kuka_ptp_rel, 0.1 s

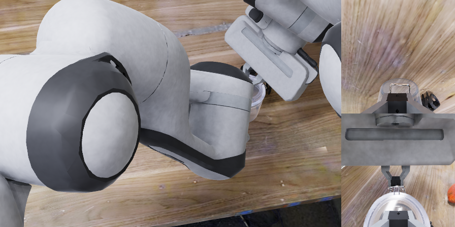R joints 20 31 -23 -115 49 114 -105, 529 -178 102, -25 54 -80, 91 42 0, 0. L joints -8 42 -35 -114 -92 183 -7, 494 -116 59, 24 -52 -82, 90 44 -2, 0. Camera 27 78 880, 51 -9 -86, -18 -98 0

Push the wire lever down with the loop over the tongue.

L: PTP_REL {A1 -0.18, A2 0.35, A3 0.00, A4 0.34, A5 0.52, A6 0.18, A7 -0.48}
